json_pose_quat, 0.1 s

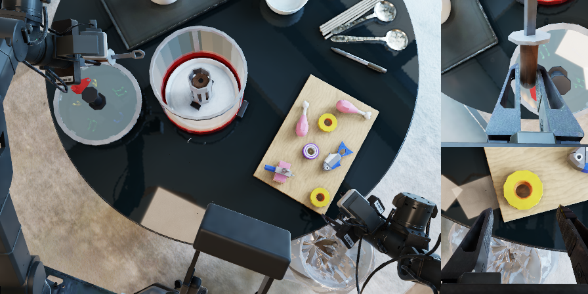R 340 -219 58, 26 58 -77, 91 -42 0, 59. L 435 353 210, 35 -32 -88, -91 -36 -22, 15. Camera 239 19 960, 15 6 -99, 34 -94 0
{"right": {"position": [0.340, -0.219, 0.058], "rotation": [0.184, -0.792, -0.508, -0.284], "gripper": 0.059}, "left": {"position": [0.435, 0.353, 0.210], "rotation": [0.030, 0.788, -0.565, 0.241], "gripper": 0.015}}

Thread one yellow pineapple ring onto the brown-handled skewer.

{"right": {"gripper": 0.060}, "left": {"position": [0.425, 0.327, 0.224], "rotation": [0.048, 0.777, -0.567, 0.268], "gripper": 0.000}}
